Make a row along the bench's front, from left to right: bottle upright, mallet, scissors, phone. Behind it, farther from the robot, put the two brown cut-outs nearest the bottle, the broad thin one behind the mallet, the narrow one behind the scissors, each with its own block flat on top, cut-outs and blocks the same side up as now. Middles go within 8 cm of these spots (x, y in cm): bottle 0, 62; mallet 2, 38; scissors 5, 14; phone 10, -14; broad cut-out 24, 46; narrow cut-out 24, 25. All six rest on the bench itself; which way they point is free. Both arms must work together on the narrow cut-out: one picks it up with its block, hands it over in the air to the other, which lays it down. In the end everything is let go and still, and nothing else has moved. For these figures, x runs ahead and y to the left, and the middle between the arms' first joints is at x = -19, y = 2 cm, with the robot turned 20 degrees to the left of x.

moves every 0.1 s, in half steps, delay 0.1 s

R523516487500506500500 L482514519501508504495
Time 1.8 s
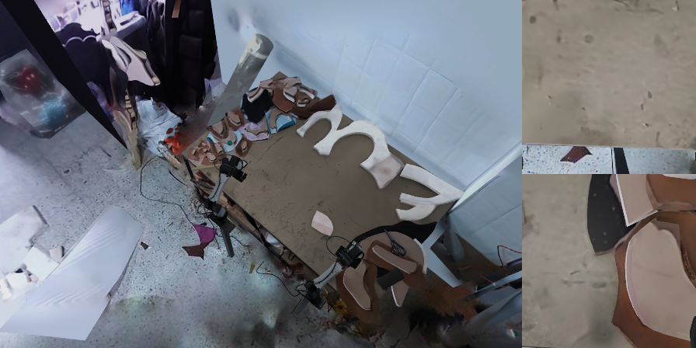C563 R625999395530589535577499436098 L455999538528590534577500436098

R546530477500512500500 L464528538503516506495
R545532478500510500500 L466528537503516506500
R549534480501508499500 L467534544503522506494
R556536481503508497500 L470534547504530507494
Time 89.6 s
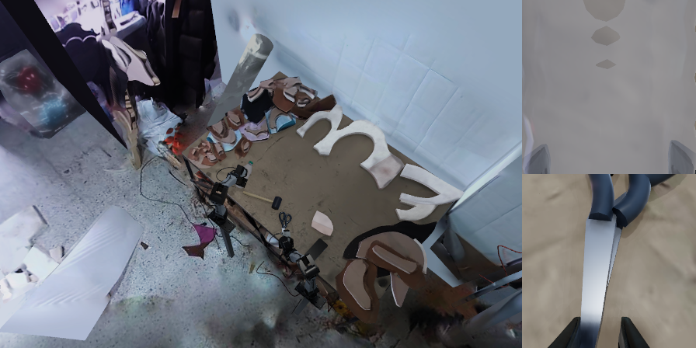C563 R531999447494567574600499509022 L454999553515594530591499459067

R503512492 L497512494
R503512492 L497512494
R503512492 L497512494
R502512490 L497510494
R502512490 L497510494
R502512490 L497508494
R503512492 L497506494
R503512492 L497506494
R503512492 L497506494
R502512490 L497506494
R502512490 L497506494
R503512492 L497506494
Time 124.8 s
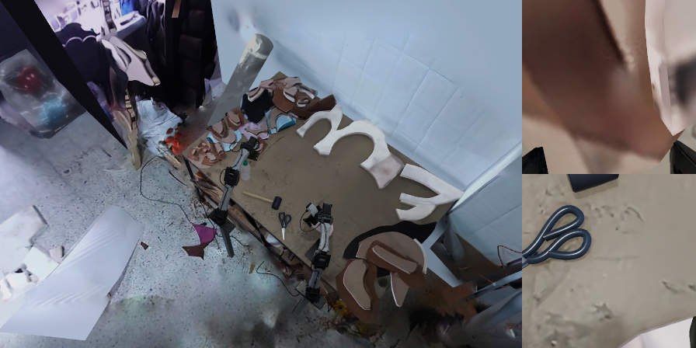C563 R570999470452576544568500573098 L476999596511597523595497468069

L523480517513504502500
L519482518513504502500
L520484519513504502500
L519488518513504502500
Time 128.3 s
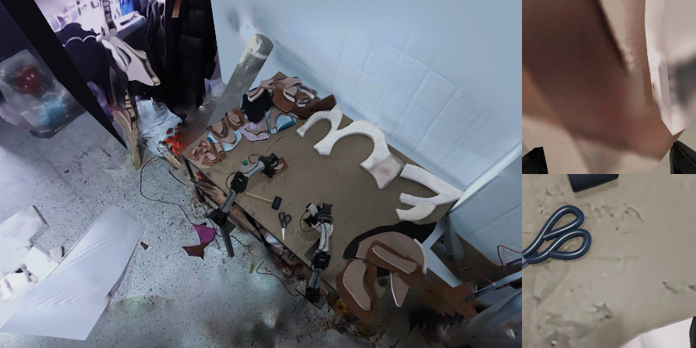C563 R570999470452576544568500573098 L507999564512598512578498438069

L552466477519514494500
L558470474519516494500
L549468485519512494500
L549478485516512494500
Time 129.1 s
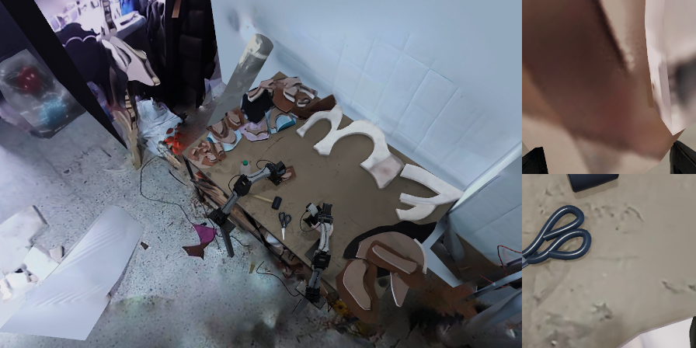C563 R570999470452576544568500573098 L519999551515598512568498427069

L520518517511502501500
L518522519510502502500
L513520520510500502500
L515518522511500501500
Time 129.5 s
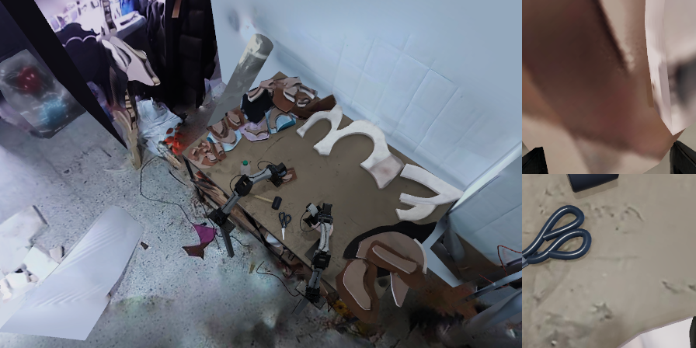C563 R570999470452576544568500573098 L520999551514598511568498426069

L515508522511500498500
L513506520510500499500
L513508520510500499500
L513510520510500499500
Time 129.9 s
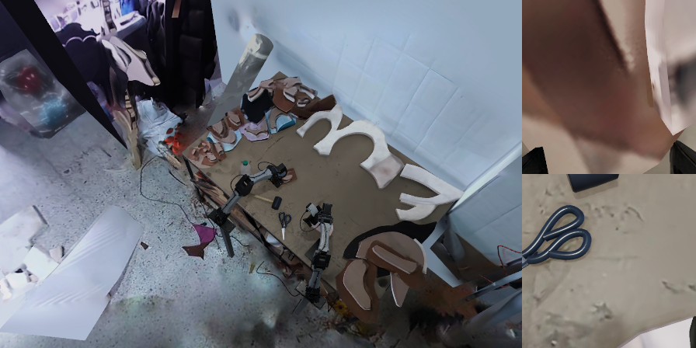C563 R570999470452576544568500573098 L521999551514598510568498426069

L513512520510500499500
L513510520510500499500
L510506520508500500500
L510502520510500502500
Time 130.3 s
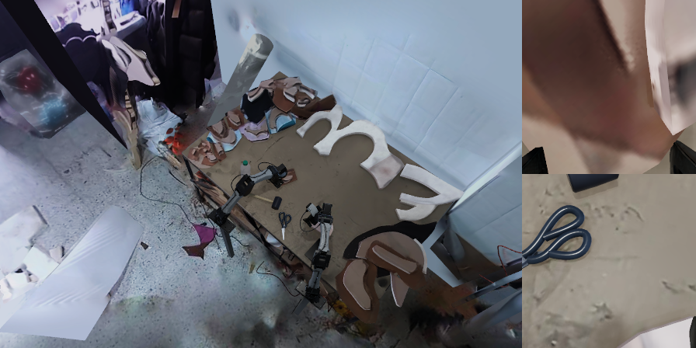C563 R570999470452576544568500573098 L521999551514599510568498426069

L510496520510500499500
L510492520510500499500
L510492520510500499500
L510490520510500499500
L512492519510500499500
L512492519510500499500
L510492520510500499500
L512490519510500499500
L510490520510500499500
L510492520510500499500
L510492520510500499500
L510490520510500499529
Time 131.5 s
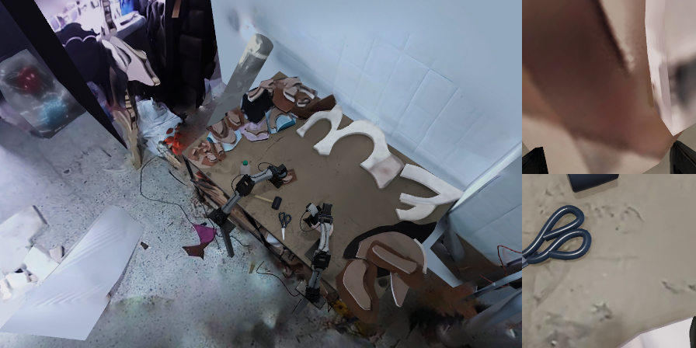C563 R570999470452576544568500573098 L521999551513599510568498426069

L512492519510500499529
L510490520510500499518
L510490520510500499500
L510490520510500499500
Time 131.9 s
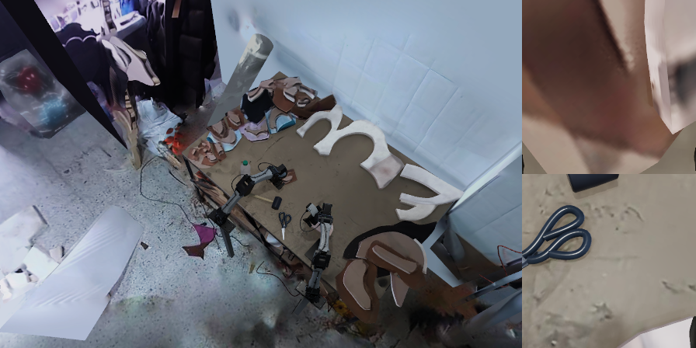C563 R570999470452576544568500573098 L521999551513599510568498426097

L510492520510500499500
L515454522516500494500
L517416522519500488500
L520368522525502483500
L524320524529502476500
L524332524528502477500
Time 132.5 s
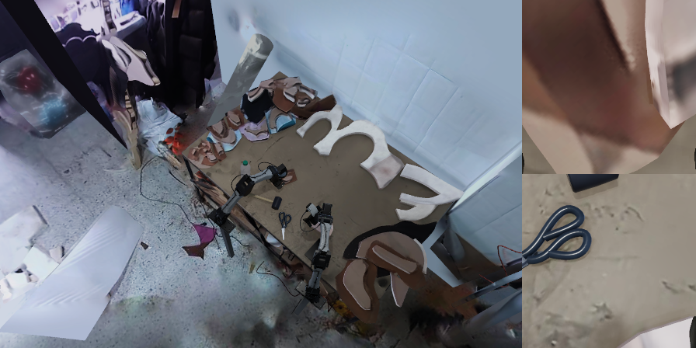C563 R570999470452576544568500573098 L521999552514598512568499426097

L511328539529496476500
L491342549528488480500
L470370565525482486500
L458382579525478486500
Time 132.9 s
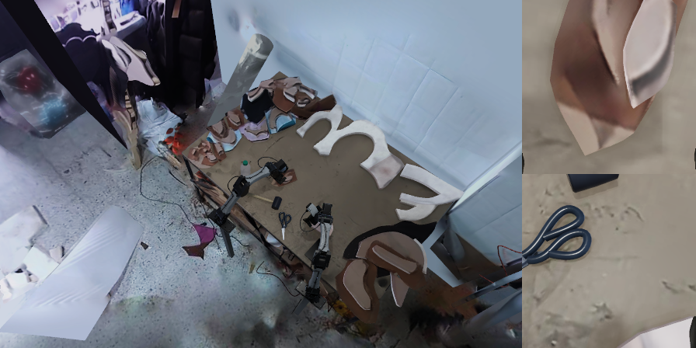C563 R570999470452576544568500573098 L524999555524595521568499427097

L448394591525474486500
L457410572522478488500
L460410569520478487500
L459406567522478485500
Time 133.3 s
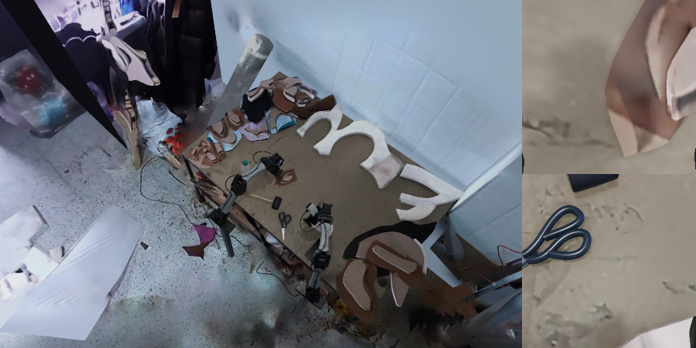C563 R570999470452576544568500573098 L517999566524593528576500435097

L451398577523474484500
L454404569523476487500
L447406567523476487500
L442410561525474488500
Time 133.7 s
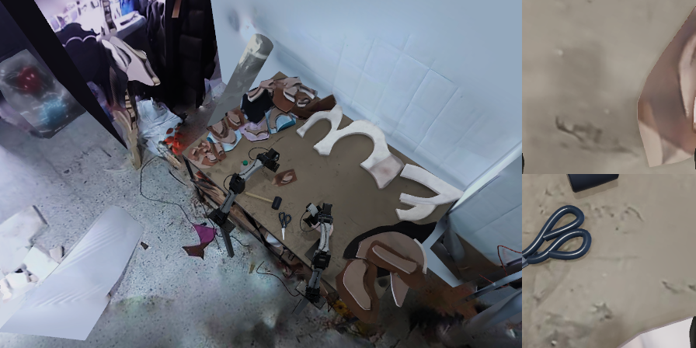C563 R570999470452576544568500573098 L510999576523591535583500444097

L432412565525472488500
L439418558523476490500
L434428558523474490500
L431436555522472491500
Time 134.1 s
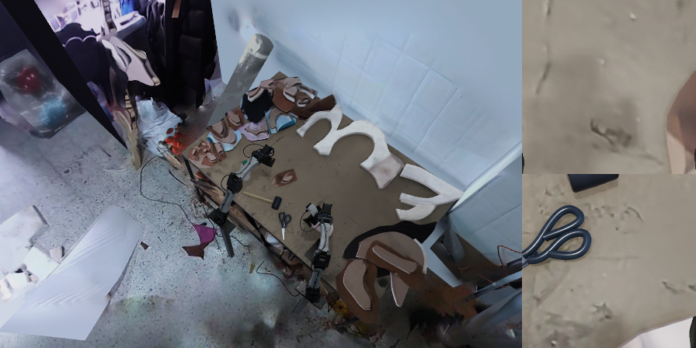C563 R570999470452576544568500573098 L502999582522589540588500453097

L422438557522470491500
L435434554523474493500
L431434552524474491495
L428436549526474493495
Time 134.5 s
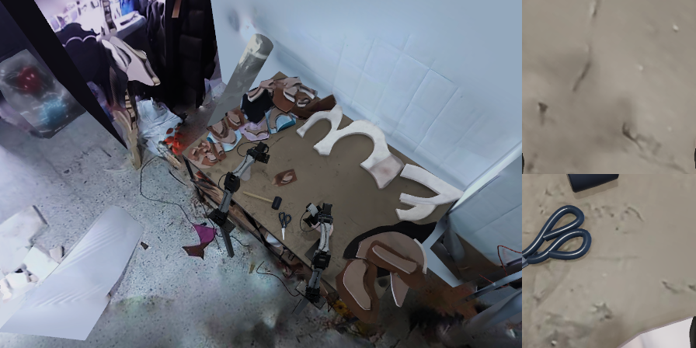C563 R570999470452576544568500573098 L491999588517588544593500464096

L417438551524470494500
L430436551524474494500
L428436552524474494500
L424440547524472494500
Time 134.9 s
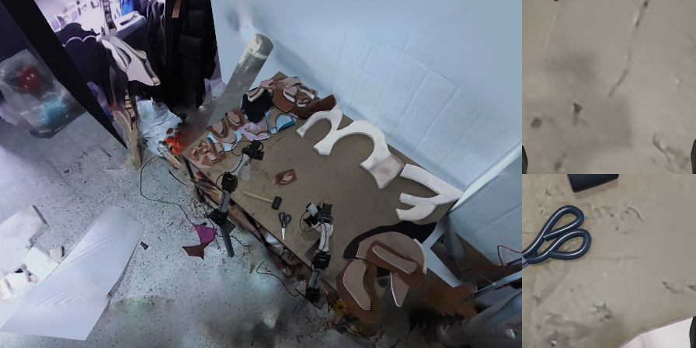C563 R570999470452576544568500573098 L481999594512587548597500475093

L414442548523470495500
L426440543523474495500
L424436545524474497495
L422438542524472497495
